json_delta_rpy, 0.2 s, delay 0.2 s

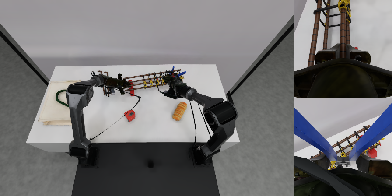R 436 -160 233, 80 7 -59, -18 -92 -35, 51. L 467 116 110, 32 -66 -68, -95 -19 -26, 12. Camera -161 3 1003, 51 -1 -86, -1 -100 1

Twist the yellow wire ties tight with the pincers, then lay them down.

{"right": {"grip": 0.47}, "left": {"grip": 0.00}}
